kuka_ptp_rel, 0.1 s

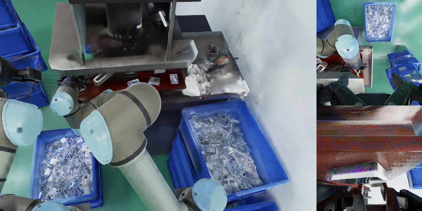R joints 127 -47 96 -195 -124 21, 637 206 156, 88 -2 -48, 2 100 -1, 37. L joints 71 -127 112 -103 -83 -15, 372 297 440, 47 -3 -88, 2 100 -2, 88. Camera -113 5 995, 53 -16 -83, -17 -98 8

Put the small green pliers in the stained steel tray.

R: PTP_REL {A1 0.25, A2 -0.63, A3 0.34, A4 0.21, A5 -0.34, A6 -0.08}
R: GRIP(0.3)
